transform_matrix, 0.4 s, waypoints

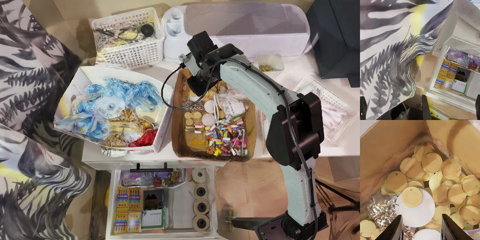R 515 -221 77, 30 6 -95, 32 -95 4, 35. L 275 361 316, 48 1 -88, 3 -100 0, 98. Camera 147 -10 776, 36 -14 -92, -36 -93 0
right matrix: 0.899 0.323 0.296 0.515 0.319 -0.946 0.065 -0.221 0.301 0.036 -0.953 0.077; gripper: 0.035
left matrix: 0.878 0.030 0.477 0.275 0.028 -1.000 0.011 0.361 0.477 0.004 -0.879 0.316; gripper: 0.098

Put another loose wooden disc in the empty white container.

right matrix: 0.871 0.376 0.316 0.520 0.369 -0.926 0.087 -0.210 0.325 0.041 -0.945 0.066; gripper: 0.034
left matrix: 0.878 0.029 0.478 0.275 0.028 -1.000 0.011 0.361 0.478 0.004 -0.879 0.316
